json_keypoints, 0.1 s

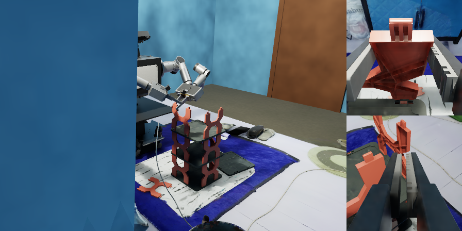R 564 -121 543, 52 70 -48, 80 -60 0, 4. L 450 -51 475, -1 -85 -52, -100 1 0, 36. Camera 1500 -998 938, -70 62 -34, 66 75 0
{"right": {"points": [501.5, -204.7, 600.8, 554.6, -113.4, 542.7, 573.9, -127.7, 542.7]}, "left": {"points": [451.9, 51.6, 537.4, 422.7, -50.6, 475.2, 478.2, -51.3, 475.1]}}

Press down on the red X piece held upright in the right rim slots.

{"right": {"points": [501.4, -204.6, 600.9, 554.6, -113.4, 542.6, 573.7, -127.7, 542.6]}, "left": {"points": [452.8, 51.7, 536.4, 440.8, -50.6, 474.0, 460.9, -51.0, 474.0]}}
